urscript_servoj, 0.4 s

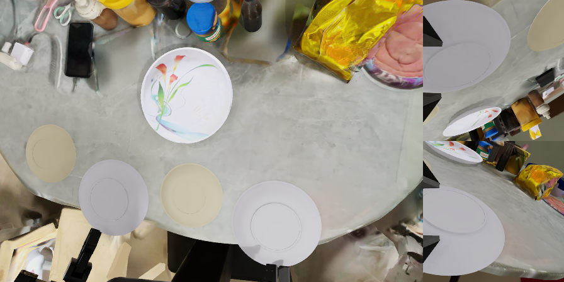R joints 79 -13 20 -98 -75 -43 35, -36 -242 67, 88 -3 -47, -41 -52 -75, 57. L joints 80 15 -2 -107 64 -19 -33, 21 260 68, 86 -22 -46, 25 -61 75, 57. Camera 303 -205 712, -3 19 -98, -1 -98 -19
servoj([1.3710, -0.2293, 0.3437, -1.7137, -1.3156, -0.7450, 0.6046]) # right
rq_move(119) # right
servoj([1.3996, 0.2682, -0.0338, -1.8660, 1.1255, -0.3369, -0.5730]) # left
rq_move(119) # left

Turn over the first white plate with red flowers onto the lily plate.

servoj([1.2775, -0.2195, 0.3647, -1.5094, -1.6910, -0.5885, 1.0625]) # right
rq_move(122) # right
servoj([1.3232, 0.2733, -0.0852, -1.6494, 1.4408, -0.2848, -0.8994]) # left
rq_move(120) # left
